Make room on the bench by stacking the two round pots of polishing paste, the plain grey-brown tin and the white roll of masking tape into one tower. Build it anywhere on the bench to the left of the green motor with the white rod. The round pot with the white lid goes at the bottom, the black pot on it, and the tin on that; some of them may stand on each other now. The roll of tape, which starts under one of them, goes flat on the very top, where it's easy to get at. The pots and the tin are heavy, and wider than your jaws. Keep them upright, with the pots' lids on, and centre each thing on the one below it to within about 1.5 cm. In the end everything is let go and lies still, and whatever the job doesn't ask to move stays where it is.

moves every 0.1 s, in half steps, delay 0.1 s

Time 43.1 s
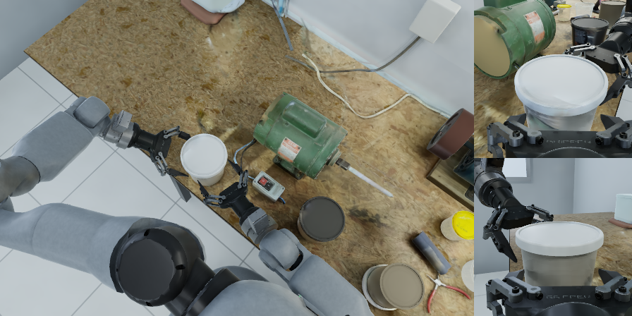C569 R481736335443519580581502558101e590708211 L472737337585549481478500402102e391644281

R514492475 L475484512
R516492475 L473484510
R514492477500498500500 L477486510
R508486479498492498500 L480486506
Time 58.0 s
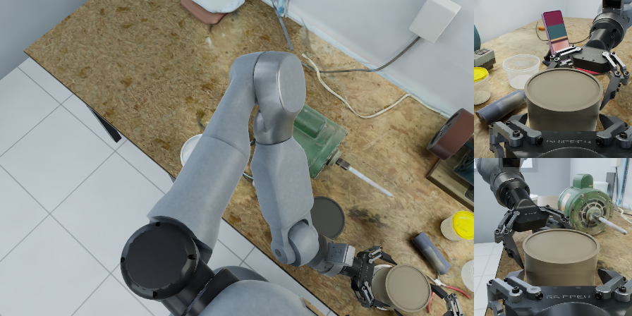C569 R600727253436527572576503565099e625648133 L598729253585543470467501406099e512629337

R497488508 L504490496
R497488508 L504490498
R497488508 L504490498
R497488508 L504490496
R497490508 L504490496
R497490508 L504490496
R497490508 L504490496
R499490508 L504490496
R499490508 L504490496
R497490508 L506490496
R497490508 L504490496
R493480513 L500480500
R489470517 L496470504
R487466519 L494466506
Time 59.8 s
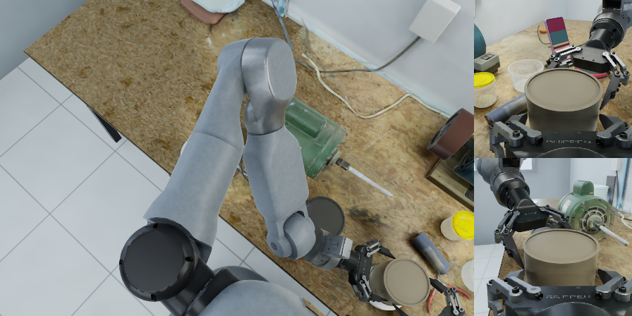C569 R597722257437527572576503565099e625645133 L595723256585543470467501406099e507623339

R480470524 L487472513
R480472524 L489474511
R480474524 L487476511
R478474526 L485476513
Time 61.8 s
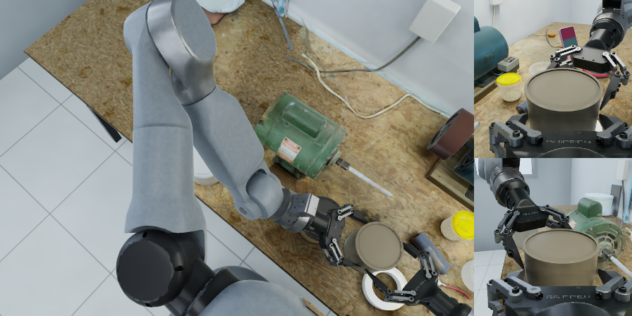C569 R578709275437527572576503565099e626652136 L577710274585543470467501406099e471606342

R474484526 L483484515
R474484526 L483484513
R474484526 L481486514
R474484526 L481484514
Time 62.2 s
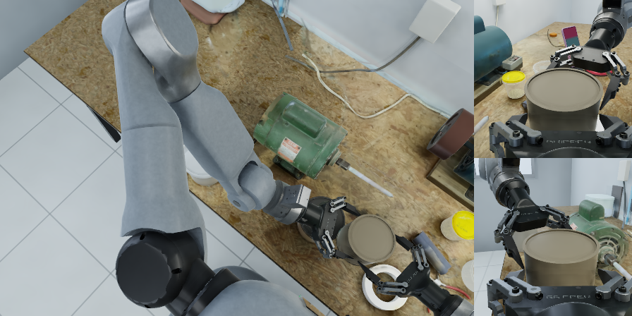C569 R574708279437527572576503565099e626656138 L573709278585543470467501406099e464604341

R474484526 L481484514
R478484524 L485486511
R476486522 L485488511e457500491
R476488524 L483488513e453502490
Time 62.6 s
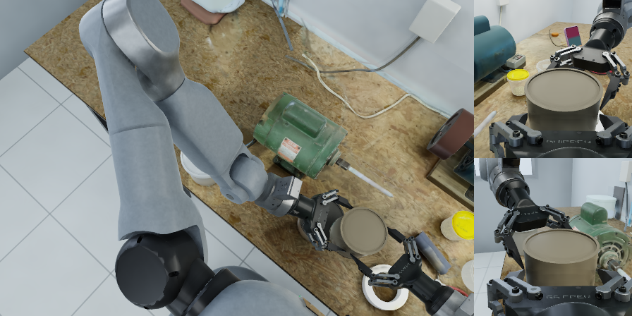C569 R570707283437527572576503565099e626660141 L569708282585543470467501406099e456602339

R474488526 L481488514
R474488526 L481488514
R474488526 L481488514
R474488526 L483488513
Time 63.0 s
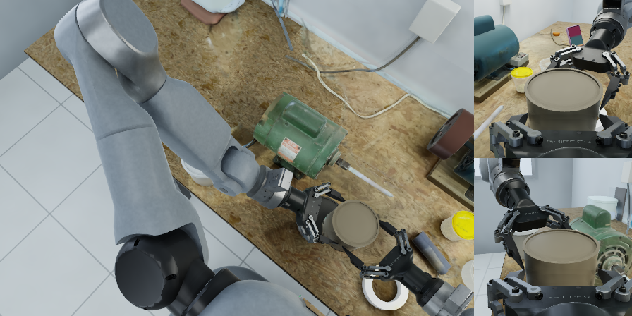C569 R566706287436527572576503565099e626665144 L565707286585543471467501406099e448601337

R476488524 L483488513
R478488524 L485488511
R485488515 L492490503
R487490515 L494490502e473508492
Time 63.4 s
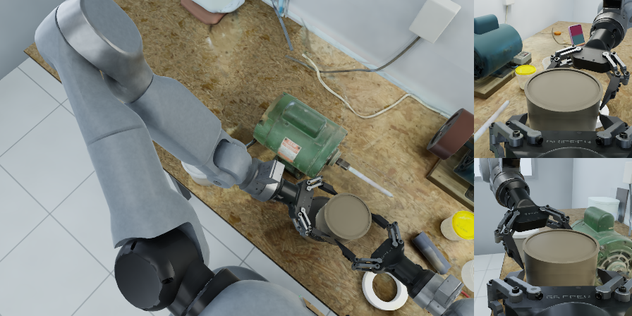C569 R562706290437527572576503565099e626669147 L561707290585543471467501406099e443600334

R483490517 L490490505e469510490
R483492517 L490492505
R485492515 L492492503
R485492515 L492492503
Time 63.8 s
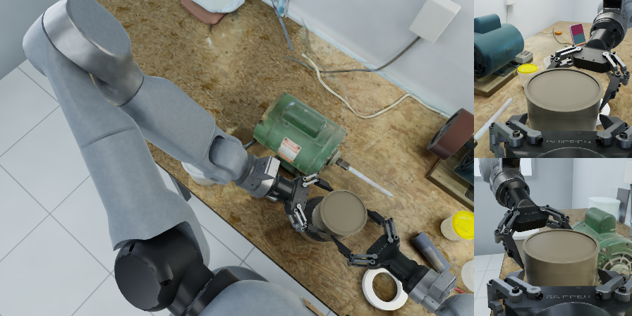C569 R560706293437527572576503565099e626671149 L559707292585543471467501406099e439600333

R485492515 L492492503
R487492513 L494492500
R489490511 L496490498e479508494
R491494511 L498494498e479514494
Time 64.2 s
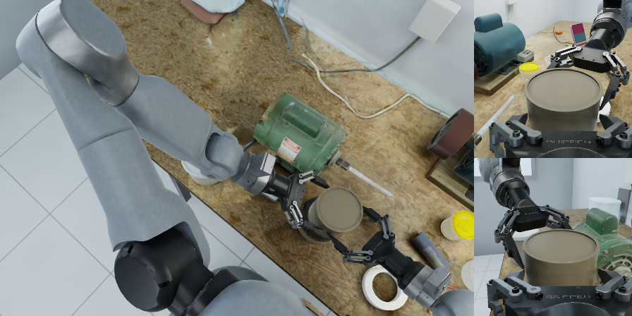C569 R558706294437527572576503565099e625673151 L557707294585543471467501406099e437600332

R493498511 L500498496
R493500509 L500500496
R493498509 L500498496
R491498509 L498498496
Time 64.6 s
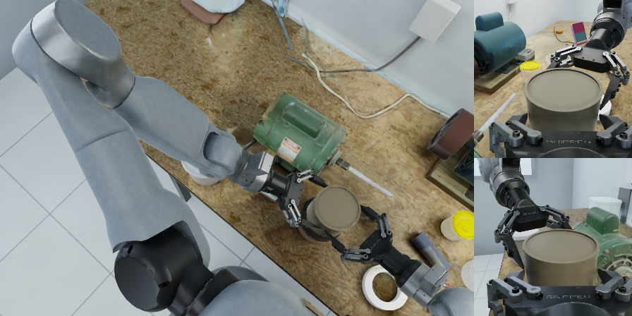C569 R557707295437527572576502565099e625675152 L556708295585543471467501406099e435601331

R493498509 L500498496
R494500506 L500500494e486518499
R494502504 L501500492e486520499
R494502504 L501502492
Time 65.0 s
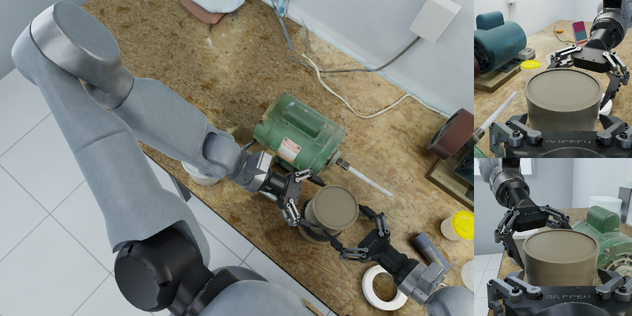C569 R557708296437527572576502565099e625676153 L555710296585543471467501406099e434603331

R496502504 L503502492
R496498504 L503498492
R496494504 L503494492
R496492506 L503492492
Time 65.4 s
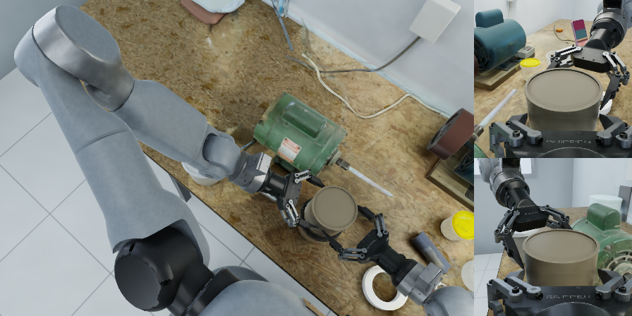C569 R557710296437527572576502565099e624676153 L555711295585543470467501406099e434605332

R496492504 L503490492
R496492504 L501490492
R496492504 L501490492
R496492504 L503492492
R496492504 L503492492
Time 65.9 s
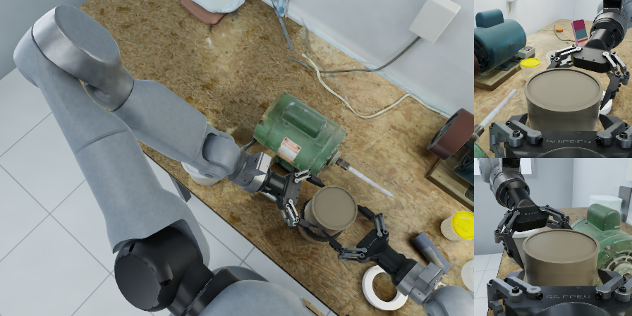C569 R557710296437527572576502565099e624676153 L555711296585543471467501406099e434605332

R496492504 L503492492
R496492504 L503492492
R496492504 L503492492
R496492504 L503492492
R496492504 L503492492
R496498502 L501498490
R496504502 L501504490
R496508502 L501506490
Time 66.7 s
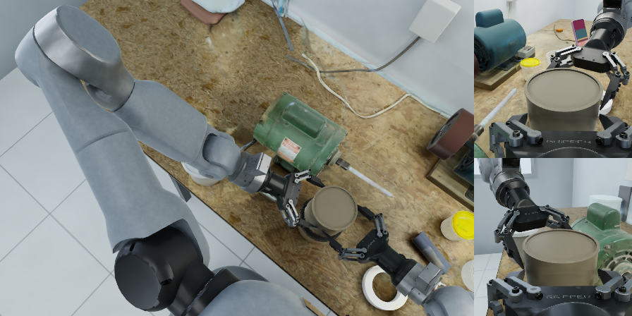C569 R557711296437527572576502565099e624676153 L555712296585543471467501406099e434605332

R496506504 L503506492
R498504502 L503504492
R498502502 L501502492
R496502502 L501502492e492518501
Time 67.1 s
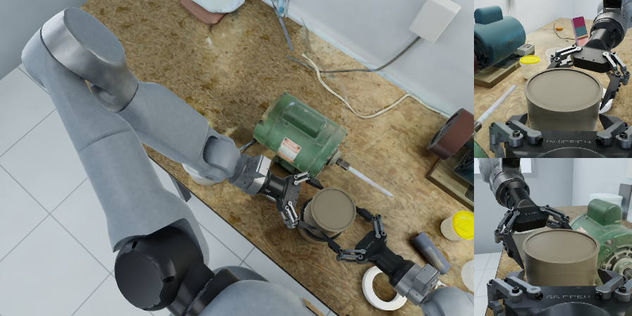C569 R557713296437527572576502565099e624677153 L555714295585543470467501406099e435608333

R496504504 L501504492e492518501
R496504504 L501504492
R498504504 L501504492
R498504502 L501502492
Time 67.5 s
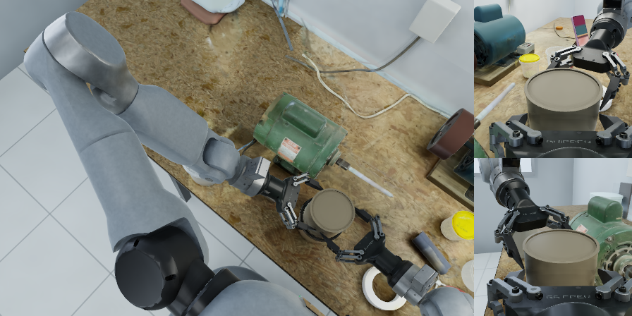C569 R557715296437527572576502565099e624677153 L555716295585543471467501406099e434610334

R498504502 L501502492
R498502504 L501502492
R498502504 L502502494
R498506504 L501504492
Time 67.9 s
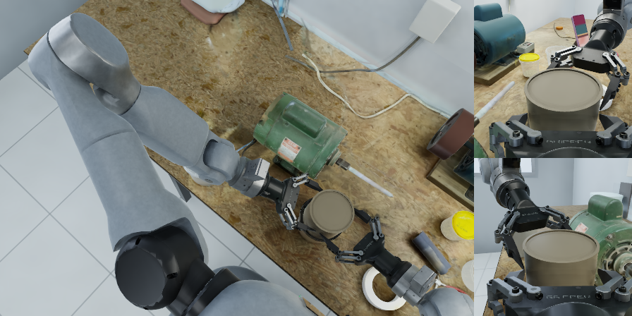C569 R557716296436527572576502565099e623678153 L556718295586542471467501406099e435611334

R496506502 L499506492e494514500
R496506502 L499504492e492512499
R496504502 L497502492
R494504502 L497502490
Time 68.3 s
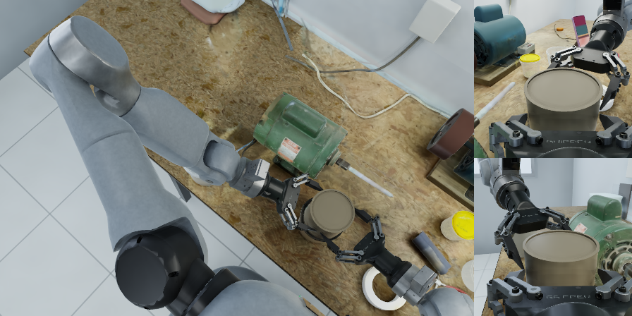C569 R557717296437526573576502565099e623678153 L556718295586541471467501406099e435613334

R494504500 L497502490
R494504500 L497502490
R494504500 L497502490
R494504500 L497500490
R494504500 L497500490
R494504500 L497500490
R494504500 L497500490
R494504500 L497500490
R494504500 L497500490
R494504500 L497500490
R498502500500500500514 L498500496498500500514
R500500500 L500500500
hold
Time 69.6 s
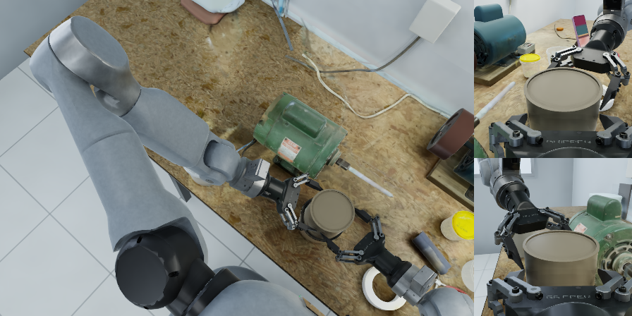C569 R557716296437526573576502565100e623678153 L556718295586541470467501406100e435613334

hold
R504504498 L498502504
R504504498 L496502504
R511500489 L487496509
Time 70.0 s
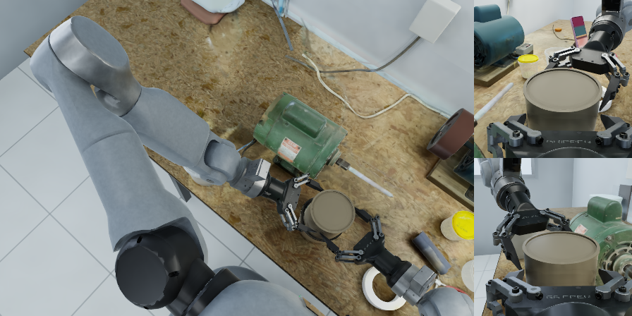C569 R557716296436525573576502565101e623678153 L556718295586541470466501406102e434613334

R517496481 L479490512
R518494478 L479488512
R516494479 L481488510
R515496481 L483490509e472492480
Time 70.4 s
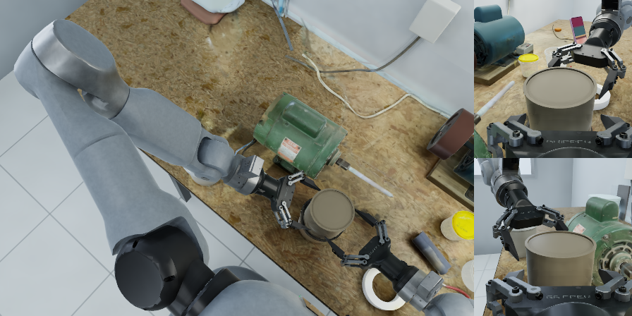C569 R560715293437526573576502565101e624675150 L552716296586541469466500406102e429612331

R513496483 L485488511e479490484
R511496485 L487490511
R511496485 L489490509
R511498487 L489492507
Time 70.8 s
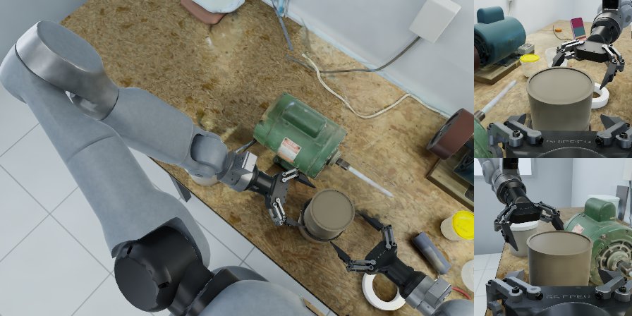C569 R562714290437526573576502565101e625671148 L549715297586541470467500406102e426609328

R509498487 L489492507
R507498489 L491494507
R505500492 L494496504e487500491
R507494487 L491488507500500502500e489486487
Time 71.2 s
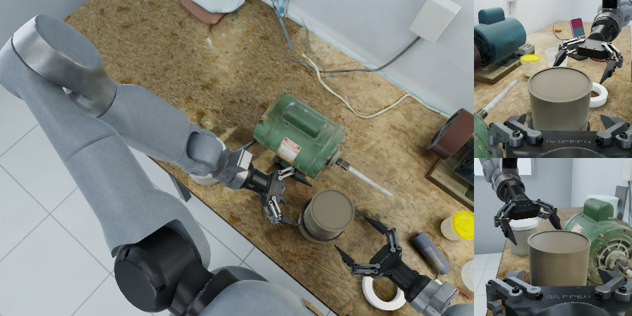C569 R564713288437526573576502565101e625669146 L546714298586541470466500406102e427605327

R511486483498500498500 L487480509
R513482483498500496500 L485476511502500502500
R509486487 L489484507
R506494494 L496492504
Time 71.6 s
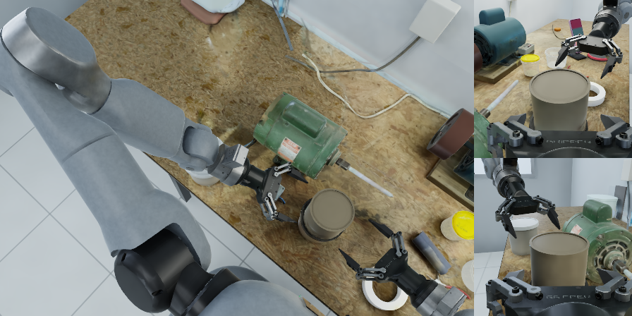C569 R566710286437527573576501565101e625665143 L543710299585543469466500406102e427600325

Le487504493
Le487506493
hold
hold
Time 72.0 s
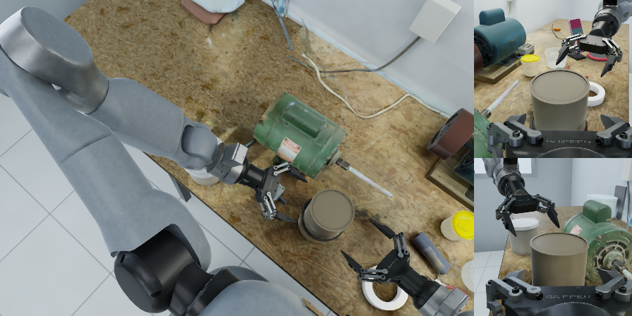C569 R567710285437527573576501565101e626664143 L543710299585543469466500406102e426599325

hold
R519524490493498492500e504492500
R571580462476492472500e512474499
R645636426458492453500e518454495
R703644400448498448500e517444491
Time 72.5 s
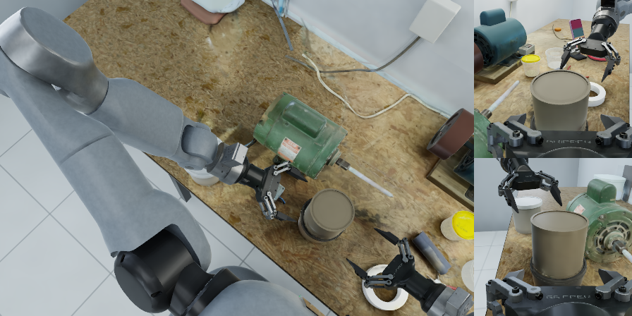C569 R575721279438544566573499569101e627661143 L543710299585543469466500406102e426599324

R710614391448504456500e513446491
R652562422464506471500e508464493
R569524464485504487500e504486498
R513506493
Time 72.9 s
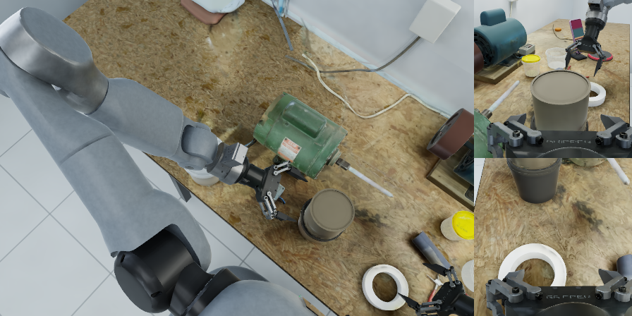C569 R609740261455575548573500568101e629652141 L543710299585543470466500406102e426599324

R500504498
R502504498
R502504498
R502504498
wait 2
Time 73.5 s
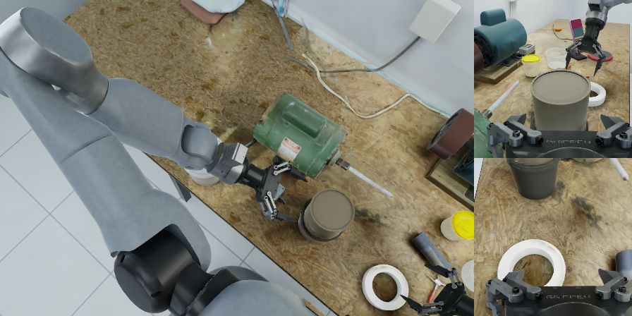C569 R610741260455575548573500568101e629652141 L543710299585543470466500406102e426599324

hold
R493520511500500500460
R485536519500500500460
R479540520498500502460
R485532515498500502479
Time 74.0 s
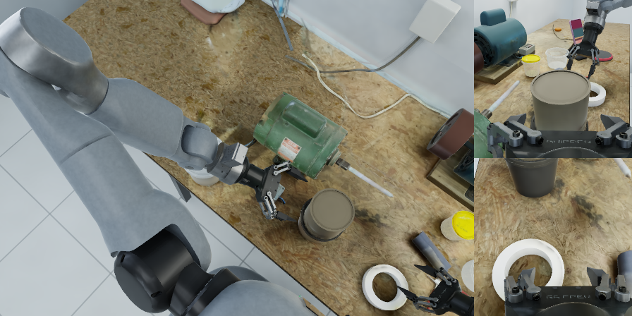C569 R608745263455575548573500568066e629655143 L543710299585543470466500406102e426599324

R491526511500502500490
R494524504
R494520500
R496516502
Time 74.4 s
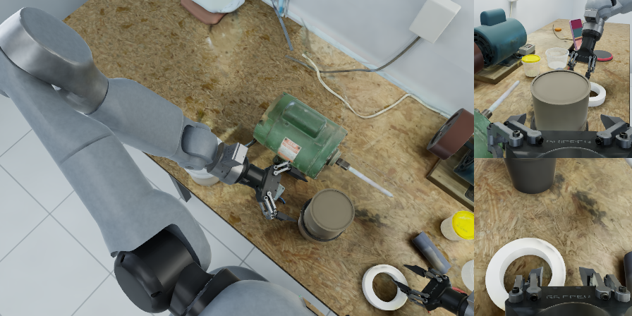C569 R607750264455576548573500568051e629659145 L543710299585543470466500406102e426599324

R496514502
R496514502
R496512502
R496512502
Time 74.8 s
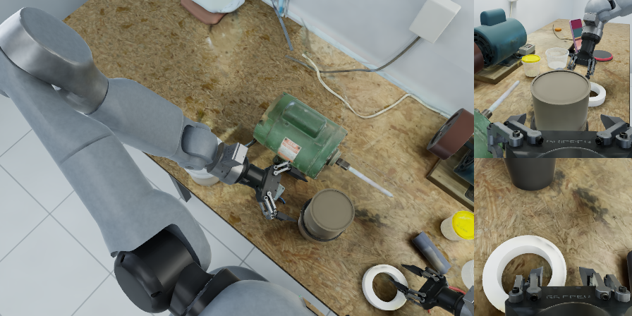C569 R606752265455576548574500568051e629660146 L543710299585543470466500406102e426599324

R496510502
R496506500
hold
hold
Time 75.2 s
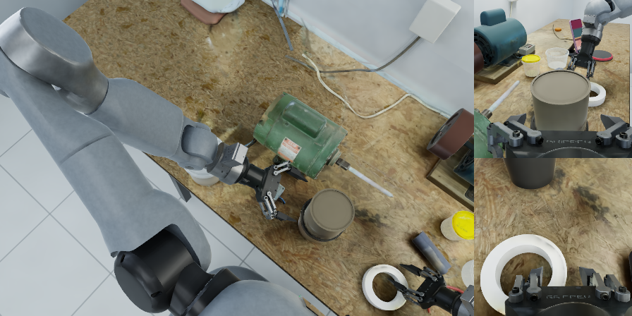C569 R606754265455576548574500568051e629661146 L543710299585543470466500406102e426599324

hold
R500500500500500500460
R500500500500500500460
R500500500500500500460
R500500500500500500479
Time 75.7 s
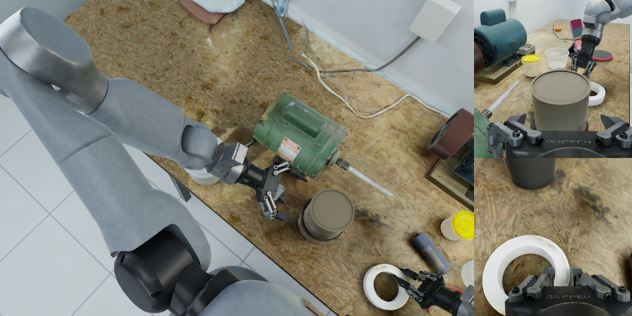C569 R606754265455575548573500568022e629661146 L543710299585543470466500406102e426599324

R500500500500500500479
R502500500500500500479
R502472500
R504444498
R508406497
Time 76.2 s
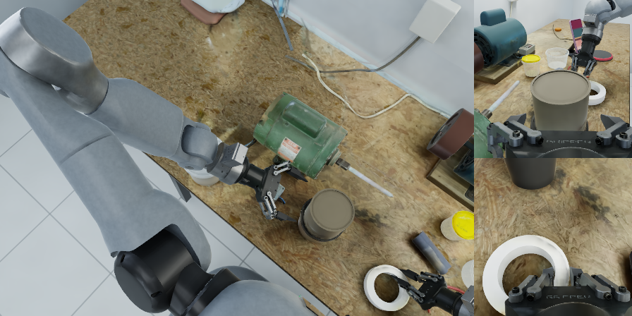C569 R606751264455576548574501567022e629659145 L543710299585543470466500406102e426599324

R509386493
R513380491
R511382491
R508414495
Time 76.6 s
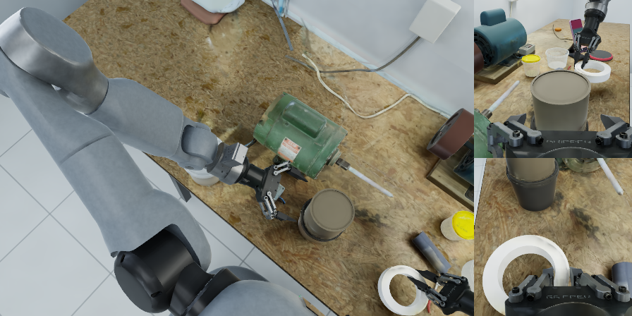C569 R608731262455576548574502567022e630650141 L543710299585543470466500406102e426599324

R504442498
R498474498
R500486502
R498494500
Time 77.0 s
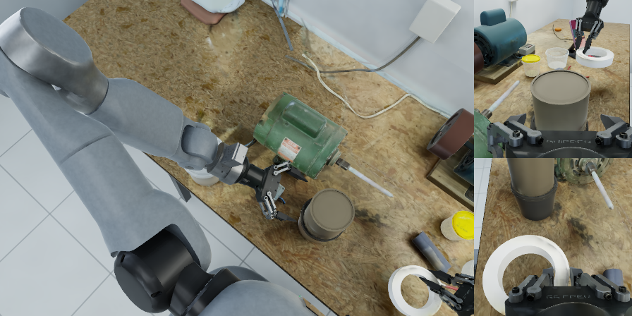C569 R610721262456576548574500568022e629645139 L543710299585543470466500406102e426599324

R498494502
R498496502
R498496502
R498496502
R498496500
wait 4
R496496506e502504504
R486488523504500504490e505508512
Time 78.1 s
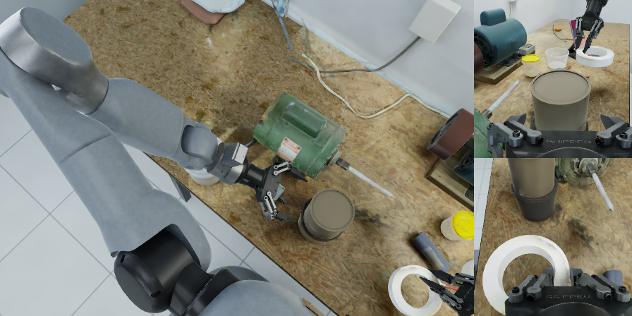C569 R609721262455575548574501568022e630646139 L543710299585543470466500406102e426599324

R472474546509500507490e512512521
R457464566513500511490e516514531
R444450581515500513490e521514542
R435442587515500515490e526512554
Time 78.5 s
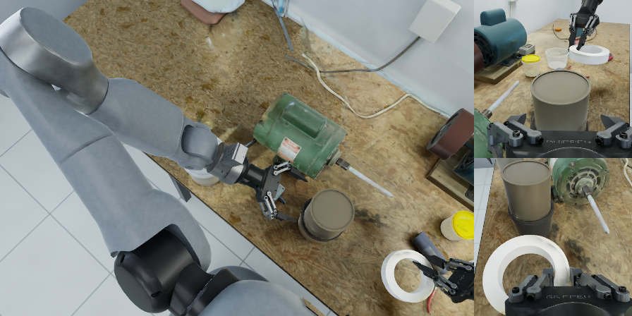C569 R603714272451569553574501567022e632647144 L543710299585543470466500406102e426599324

R425432592515498513490e531504564
R419428589513494511490e536494575
R412426583509492511490e537482583
R411434573505494508490e537468587
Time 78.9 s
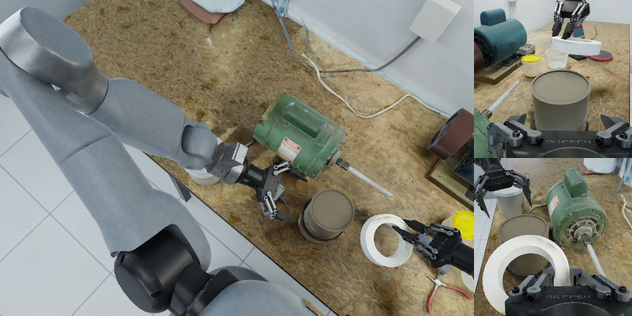C569 R587700291443558559573502568022e638647157 L543710299585543470466500406102e426599324

R415444561502492502490e533452588
R419456544498492498490e529438586
R432468533493494492490e521424583
R446482522489496489490e514414577
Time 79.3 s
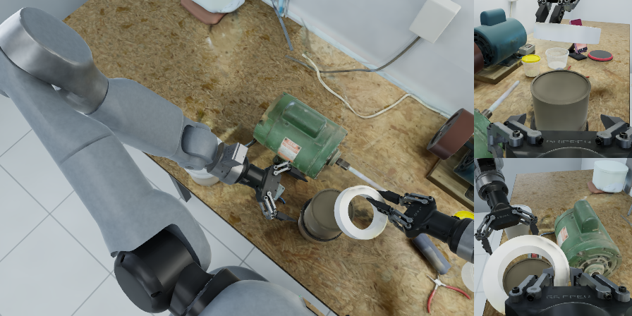C569 R571689302440556556570504571022e644637174 L543710299585543470466500406102e426599324

R463494513487498485490e505408568
R480506506486500481490e498408556
R494512500488502481490e491412545
R504514498488504481490e489420533
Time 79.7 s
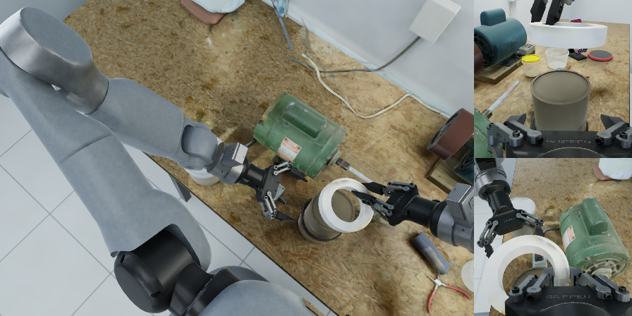C569 R564687305445567551571504571022e645620187 L543710299585543470466500406102e426599324

R514514495491506483490e486434525
R514510497493504487490e487450517
R512510497495502492490e493470511
R506506500e496488504
